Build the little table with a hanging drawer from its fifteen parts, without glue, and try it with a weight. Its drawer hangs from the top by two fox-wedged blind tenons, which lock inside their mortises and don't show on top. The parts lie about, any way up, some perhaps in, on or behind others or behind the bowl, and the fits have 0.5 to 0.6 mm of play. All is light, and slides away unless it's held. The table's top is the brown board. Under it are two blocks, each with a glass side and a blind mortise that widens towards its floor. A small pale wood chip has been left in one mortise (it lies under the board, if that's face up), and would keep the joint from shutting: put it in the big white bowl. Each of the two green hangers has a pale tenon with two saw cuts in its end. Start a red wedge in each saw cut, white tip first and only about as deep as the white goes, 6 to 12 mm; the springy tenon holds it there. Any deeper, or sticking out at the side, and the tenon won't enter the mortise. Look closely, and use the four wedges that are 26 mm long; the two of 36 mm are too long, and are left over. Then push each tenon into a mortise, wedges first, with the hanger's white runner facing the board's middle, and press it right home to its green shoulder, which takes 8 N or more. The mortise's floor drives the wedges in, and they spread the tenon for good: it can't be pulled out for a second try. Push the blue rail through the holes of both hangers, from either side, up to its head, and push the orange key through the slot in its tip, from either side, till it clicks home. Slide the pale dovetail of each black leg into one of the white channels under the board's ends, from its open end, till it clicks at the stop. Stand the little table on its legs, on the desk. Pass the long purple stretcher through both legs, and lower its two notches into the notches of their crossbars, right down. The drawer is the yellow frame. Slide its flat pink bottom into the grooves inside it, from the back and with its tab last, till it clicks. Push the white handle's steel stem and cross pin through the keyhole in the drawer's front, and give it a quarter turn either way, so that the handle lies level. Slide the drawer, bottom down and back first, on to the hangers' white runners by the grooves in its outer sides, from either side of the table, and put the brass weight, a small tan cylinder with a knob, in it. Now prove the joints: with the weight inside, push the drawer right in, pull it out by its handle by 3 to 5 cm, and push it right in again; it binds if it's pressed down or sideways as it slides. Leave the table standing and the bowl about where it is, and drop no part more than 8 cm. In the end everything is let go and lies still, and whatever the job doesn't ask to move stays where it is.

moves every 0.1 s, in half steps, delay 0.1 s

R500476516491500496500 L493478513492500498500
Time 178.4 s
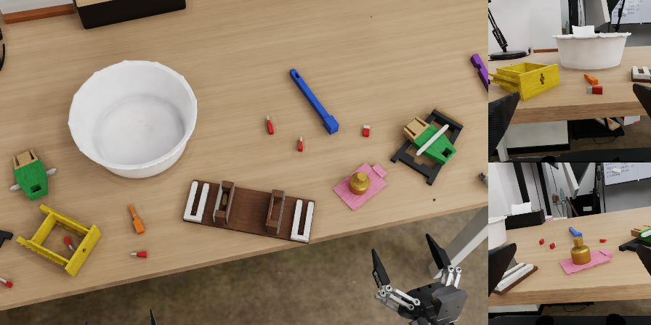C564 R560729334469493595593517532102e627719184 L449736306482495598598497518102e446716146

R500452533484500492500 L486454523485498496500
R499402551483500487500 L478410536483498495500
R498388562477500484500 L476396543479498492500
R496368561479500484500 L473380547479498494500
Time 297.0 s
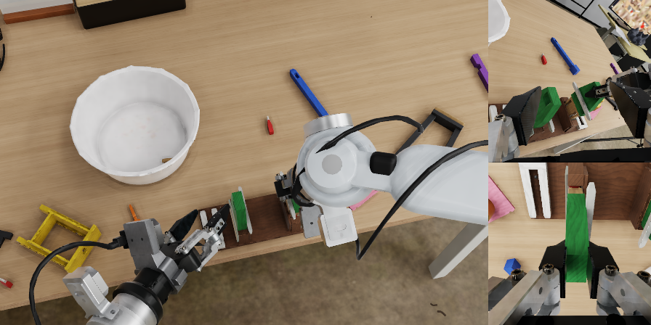C564 R519728352492594533403500476016e610635302 L487703335544534583574434487066e393657209

hold
R501494502
R499488504
R498488506
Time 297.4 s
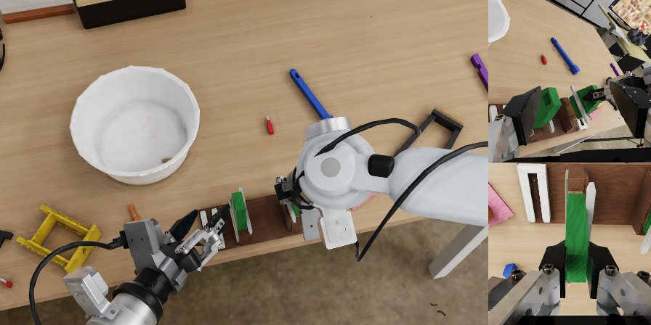C564 R519730352492594532403500477016e609635303 L487703335544534583574434487066e393657209

R501490504
R499494502
hold
hold
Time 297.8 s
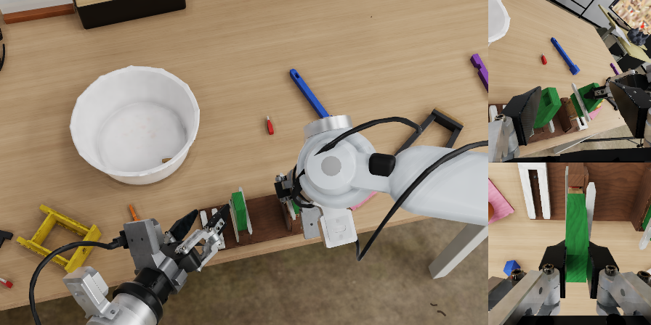C564 R519729352492594533403500477016e609634302 L487703335544534583574434487066e393657209

hold
R502510499498502499490
R503520497
R503526497
R503530495
R504528493
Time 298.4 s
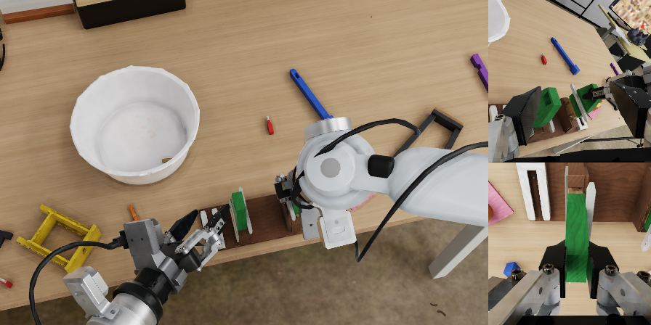C564 R519730352492594533403499477016e609635303 L487703335544534583574434487066e393657209

R504528491
R504532491497500497490
R505534489
R505528489
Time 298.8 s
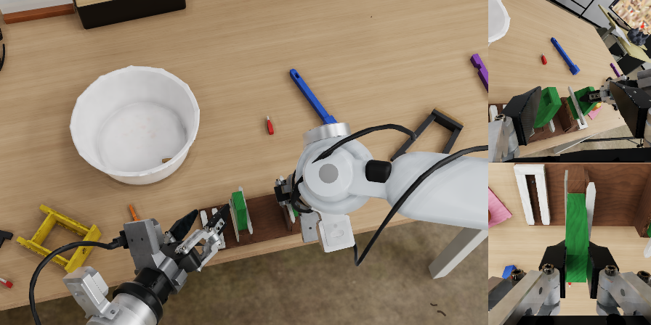C564 R519732352492594533403500477016e609636303 L487703335544534583574434487066e393657209

R504522491
R504520491
R504520491
R504520491
R504520491
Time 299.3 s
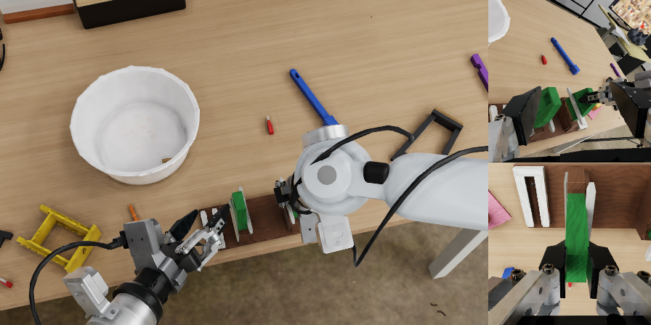C564 R519733352492594533403500477016e609636303 L487703335544534583574434487066e393657209

R504514491
R504514491
R504512493
R504512493
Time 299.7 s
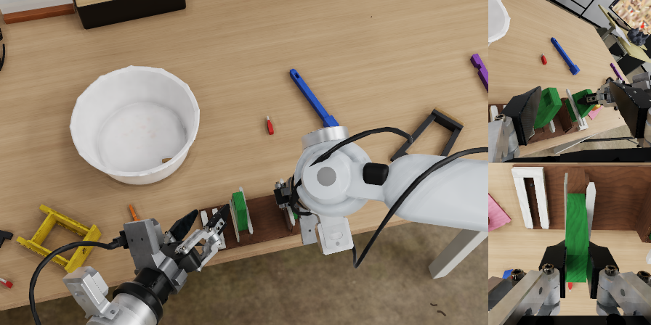C564 R519734352492594533403500478016e609637303 L487703335544534583574434487066e393657209

R504510493
R504512493
R504512493
R504512493
R504512493
R504512493
R504512493
R504512493
R501506496
R500500500500500500490
R500500500500500500514
R501502498500500500512
R501500498500500500510
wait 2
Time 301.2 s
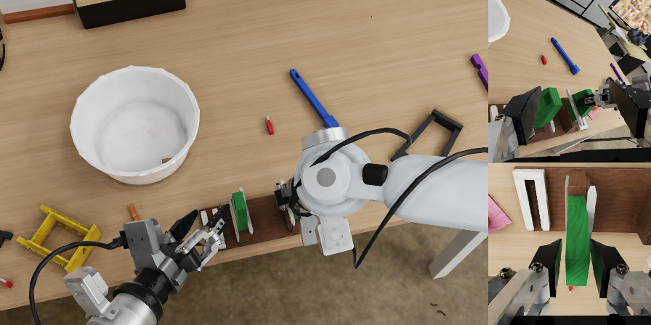C564 R519735351493594533403500477027e609636303 L487703335544534583574434487066e393657209

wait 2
R502474492
R504448485
R501436488
R498442491
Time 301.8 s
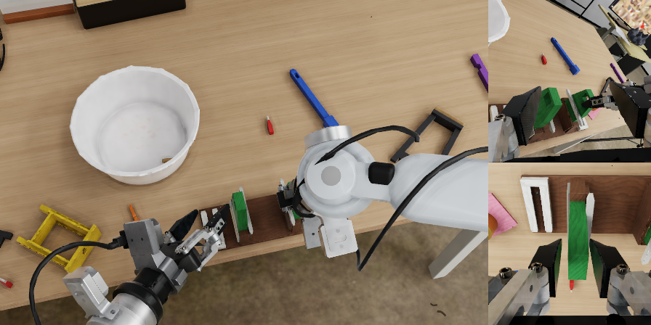C564 R520730349493595532402500478027e610635302 L487703335544534583574434487066e393657209

R499466496
R499480504
R501490504
R501490504
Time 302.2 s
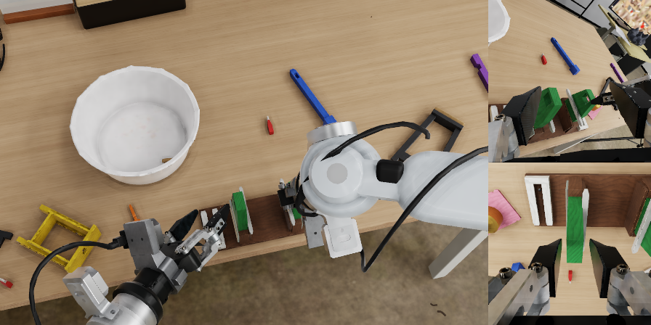C564 R520725347493594532403500477027e611632301 L487703335544534583574434487066e393657209

R499490504
R498490506
R499494504
R499496502
hold
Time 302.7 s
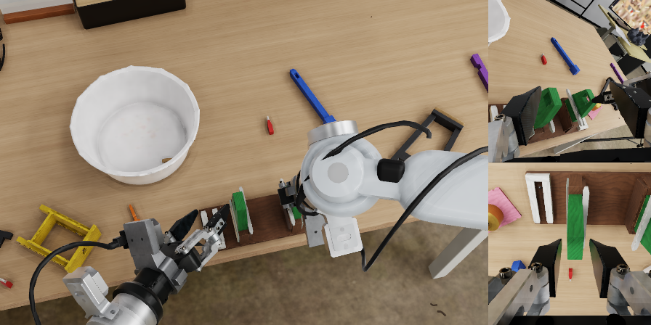C564 R520724348493594533403500477027e611632301 L487703335544534583574434487066e393657209

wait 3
R504484507498512508508
R509468515494524515508
R517468531491544527506
R519476538488558536500
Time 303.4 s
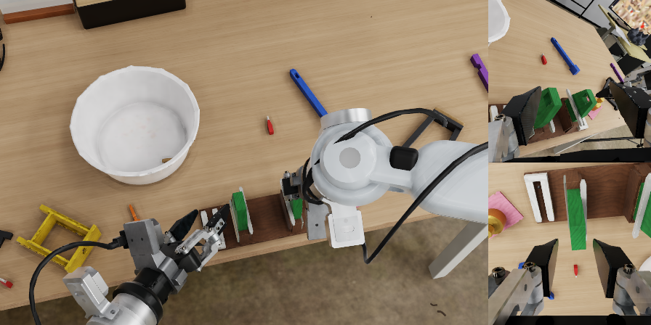C564 R521720349489595531401492491034e615632299 L487703335544534583574434487066e393657209

R525490540485562540500
R524504535483560539500
R526516536483560539500
R526524536483562539500
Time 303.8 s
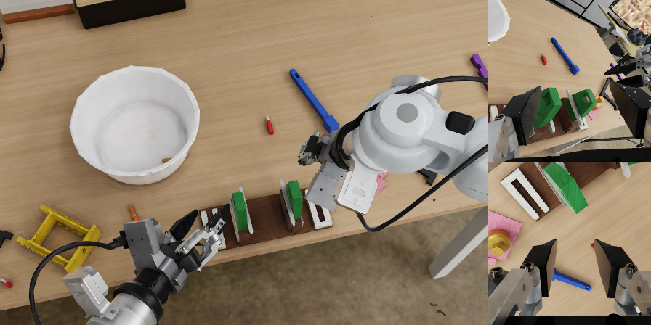C564 R524716357475592530413465535035e625637295 L487703335544534583574434487066e393657209

R527532532482562539500
R525532531482560539500
R526534534484560537500
R526534534484562537500e535566478
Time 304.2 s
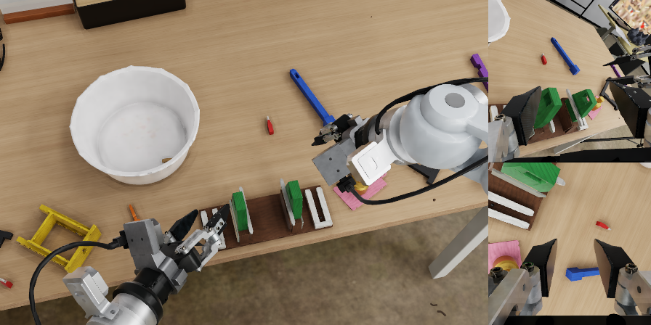C564 R529719366462586534452450572035e634646291 L487703335544534583574434487066e393657209

R525536529482560539500e533568478
R522536526482560539500
R525536529482560537500
R524534527483560539500
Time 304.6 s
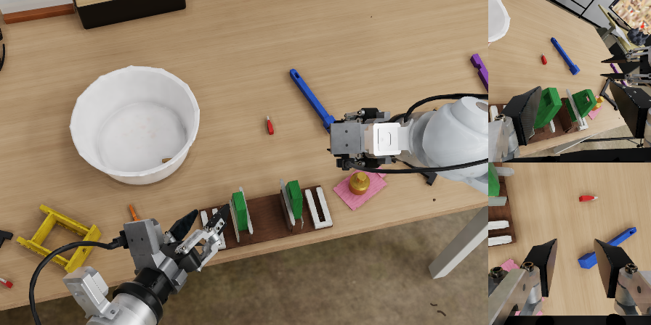C564 R533723374456578544505453588035e639658287 L487703335544534583574434487066e393657209

R526540528483560539500
R524548525482558539500
R524558525482558537500e503546488
R526564528483558535500e498540493
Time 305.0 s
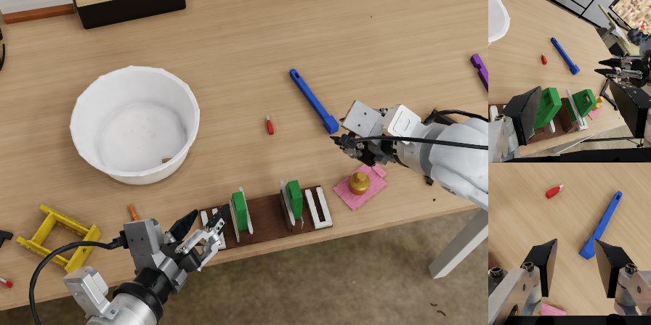C564 R538728382456570556556472578035e642670283 L487703335544534583574434487066e393657209

R525566523484550529500
R518562519487542527500
R513550514491532520500
R511542507490524514500e493512504
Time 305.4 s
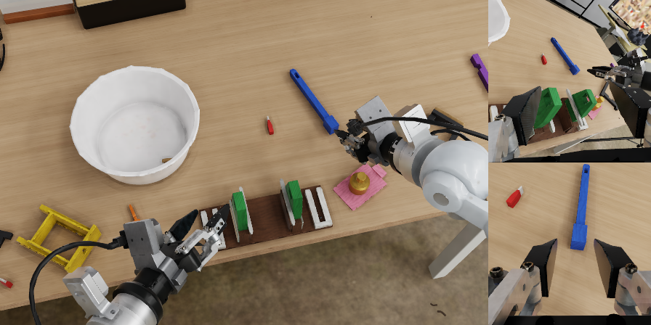C564 R543737389462566565583494555035e641677282 L487703335544534583574434487066e393657209

R502528501494512507500e495500505
R502514499
hold
hold
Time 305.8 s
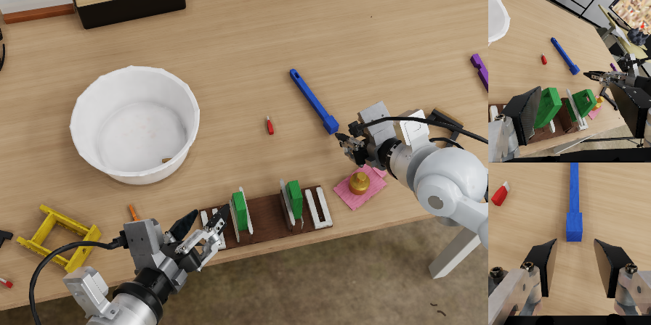C564 R544741389464566565588500548035e640679283 L487703335544534583574434487066e393657209

R490518516
R481534532
R481540534
R487540532
R492530521
